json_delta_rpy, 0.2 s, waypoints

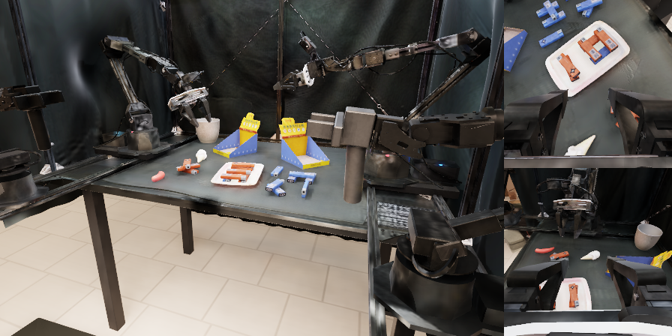R 1 -112 298, 0 96 -27, 100 2 7, 47. L -63 143 175, -15 -65 -74, -89 42 -19, 47. Camera -979 -378 350, 89 33 -32, 35 -94 0

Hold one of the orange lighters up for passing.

{"right": {"position": {"x": 1.9, "y": 15.0, "z": 0.7}, "rotation": {"roll": -3.6, "pitch": 0.8, "yaw": -0.5}, "grip": 0.76}, "left": {"position": {"x": -15.7, "y": 3.1, "z": -12.9}, "rotation": {"roll": 7.9, "pitch": -4.4, "yaw": -6.3}, "grip": 0.76}}
